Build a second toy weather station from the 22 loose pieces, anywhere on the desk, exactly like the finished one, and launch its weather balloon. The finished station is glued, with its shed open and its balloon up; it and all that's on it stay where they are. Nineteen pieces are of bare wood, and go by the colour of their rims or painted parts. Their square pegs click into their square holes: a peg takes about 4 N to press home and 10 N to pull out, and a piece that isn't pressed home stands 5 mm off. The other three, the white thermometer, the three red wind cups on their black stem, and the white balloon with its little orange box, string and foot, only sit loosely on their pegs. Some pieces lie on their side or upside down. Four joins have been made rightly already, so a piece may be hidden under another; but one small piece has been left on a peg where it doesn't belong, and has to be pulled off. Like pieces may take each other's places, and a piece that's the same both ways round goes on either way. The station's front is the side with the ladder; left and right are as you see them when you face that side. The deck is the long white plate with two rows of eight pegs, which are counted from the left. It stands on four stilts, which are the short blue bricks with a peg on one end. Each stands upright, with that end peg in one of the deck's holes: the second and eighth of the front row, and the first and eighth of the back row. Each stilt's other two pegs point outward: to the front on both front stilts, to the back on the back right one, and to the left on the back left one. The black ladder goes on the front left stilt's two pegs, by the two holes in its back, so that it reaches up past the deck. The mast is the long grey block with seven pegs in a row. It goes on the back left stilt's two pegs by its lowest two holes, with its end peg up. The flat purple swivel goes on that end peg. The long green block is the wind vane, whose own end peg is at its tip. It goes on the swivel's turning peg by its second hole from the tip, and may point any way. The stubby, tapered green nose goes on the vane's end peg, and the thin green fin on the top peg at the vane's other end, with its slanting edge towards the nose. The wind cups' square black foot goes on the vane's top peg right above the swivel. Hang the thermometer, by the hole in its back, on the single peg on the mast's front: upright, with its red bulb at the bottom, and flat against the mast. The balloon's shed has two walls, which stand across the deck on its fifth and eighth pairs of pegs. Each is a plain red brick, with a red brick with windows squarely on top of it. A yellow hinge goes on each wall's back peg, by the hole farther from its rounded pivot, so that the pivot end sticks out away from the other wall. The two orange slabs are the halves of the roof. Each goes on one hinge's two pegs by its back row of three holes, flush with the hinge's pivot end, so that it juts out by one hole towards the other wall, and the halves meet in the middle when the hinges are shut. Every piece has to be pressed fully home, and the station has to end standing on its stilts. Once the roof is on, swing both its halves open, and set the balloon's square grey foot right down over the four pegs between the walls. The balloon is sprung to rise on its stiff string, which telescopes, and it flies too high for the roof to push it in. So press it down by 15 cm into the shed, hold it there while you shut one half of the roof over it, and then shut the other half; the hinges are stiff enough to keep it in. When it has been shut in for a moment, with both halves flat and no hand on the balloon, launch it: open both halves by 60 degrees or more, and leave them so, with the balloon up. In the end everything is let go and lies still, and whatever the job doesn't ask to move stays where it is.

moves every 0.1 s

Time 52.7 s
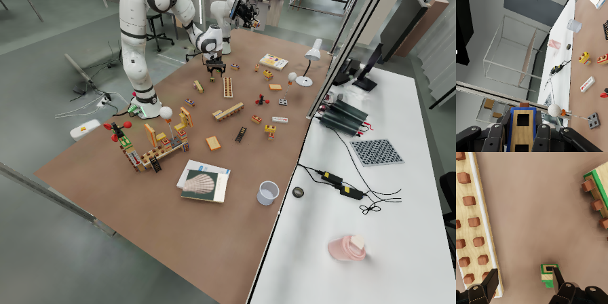C554 R486700577501600509400501505077e413562511 L547612593545515412465594498032e510556753

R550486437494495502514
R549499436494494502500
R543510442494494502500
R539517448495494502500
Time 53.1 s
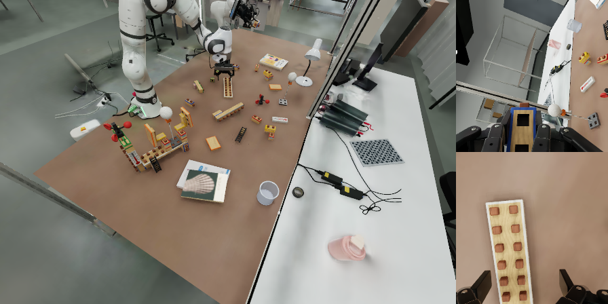C554 R500697557501600503400501501085e416562506 L547612593545515412465594498032e510556753

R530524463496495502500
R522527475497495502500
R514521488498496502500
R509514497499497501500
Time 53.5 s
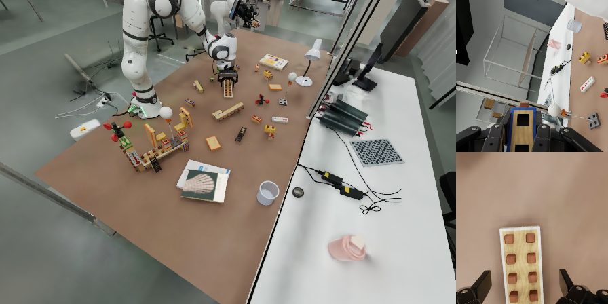C554 R505704549499600500400499498085e421565505 L547612593545515412465594498032e510556753

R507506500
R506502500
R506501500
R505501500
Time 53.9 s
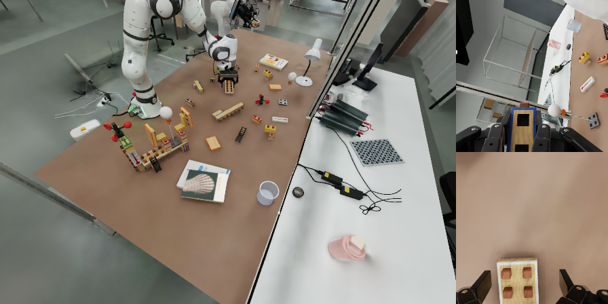C554 R506704549499600500400499498085e422566505 L547612593545515412465594498032e510556753

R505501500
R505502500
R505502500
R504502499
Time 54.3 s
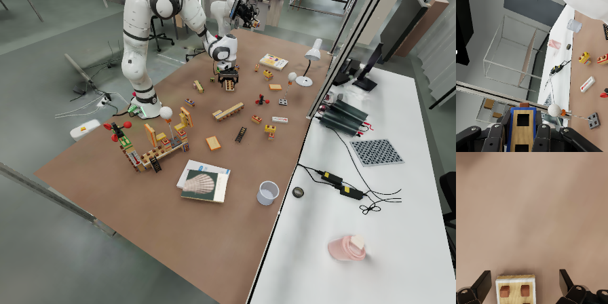C554 R506704549499600500400499498085e422566505 L547612593545515412465594498032e510556753

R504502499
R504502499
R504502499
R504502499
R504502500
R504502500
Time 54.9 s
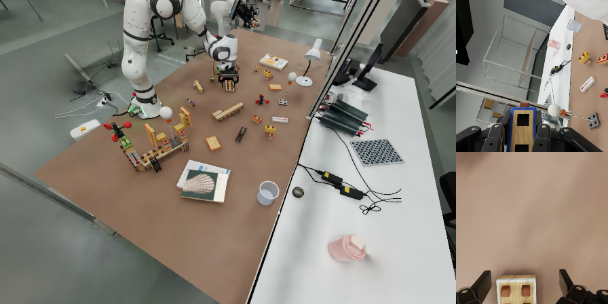C554 R506704549500600500400500497085e422566505 L547612593545515412465594498032e510556753

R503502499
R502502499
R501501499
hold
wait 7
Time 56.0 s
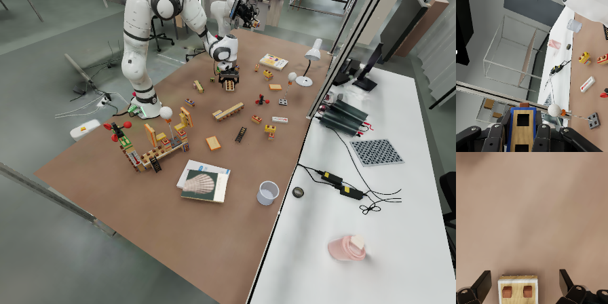C554 R507705549500600500400500496085e423566505 L547612593545515412465594498032e510556753

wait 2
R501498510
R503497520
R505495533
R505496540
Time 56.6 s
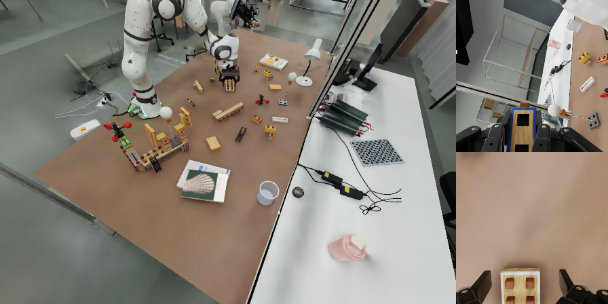C554 R508704554499600500400499495085e424567507 L547612593545515412465594498032e510556753

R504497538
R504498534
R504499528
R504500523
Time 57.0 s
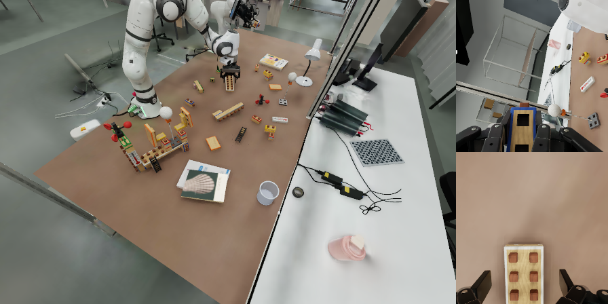C554 R510703563499600500400499494085e425569510 L547612593545515412465594498032e510556753

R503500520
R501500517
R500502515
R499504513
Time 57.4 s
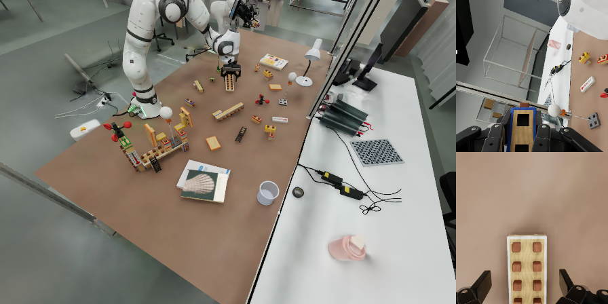C554 R510703567499600500400499494085e427571511 L547612593545515412465594498032e510556753

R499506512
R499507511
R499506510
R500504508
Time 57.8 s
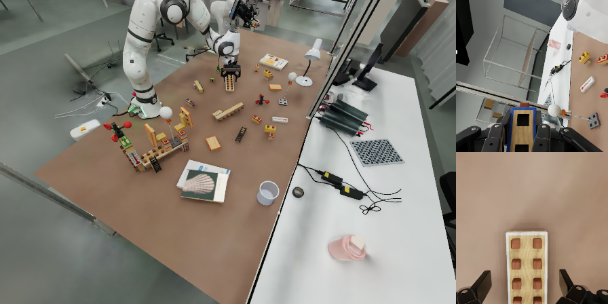C554 R511705568499600500400499494085e428572512 L547612593545515412465594498032e509556753

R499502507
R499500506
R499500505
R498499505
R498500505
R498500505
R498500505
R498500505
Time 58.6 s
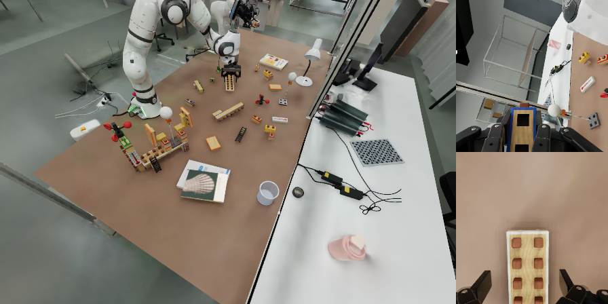C554 R511705569499600500400499495085e428573513 L547612593545515412465594498032e509556753

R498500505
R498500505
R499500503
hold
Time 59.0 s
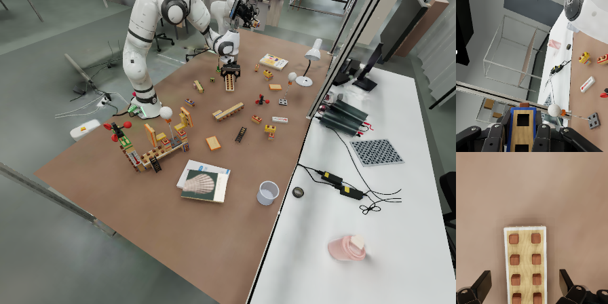C554 R510705570499600500400499496085e428573513 L547612593545515412465594498032e509556753

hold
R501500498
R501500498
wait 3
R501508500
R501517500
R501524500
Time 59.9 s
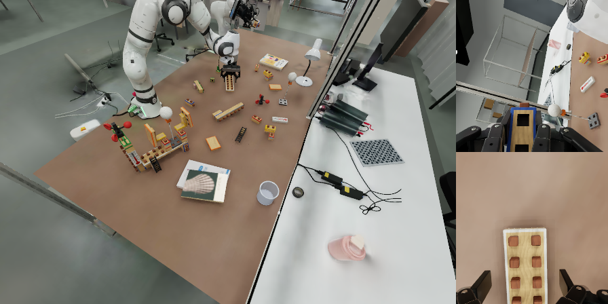C554 R510707570499600499400499496085e429574514 L547612593545515412465594498032e509556753

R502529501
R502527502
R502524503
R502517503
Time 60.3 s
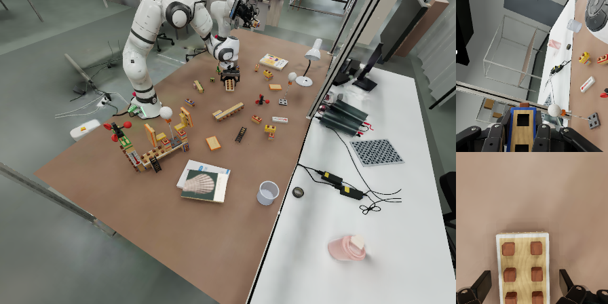C554 R510715569498600499400498496085e432577515 L547612593545515412465594498032e509556753

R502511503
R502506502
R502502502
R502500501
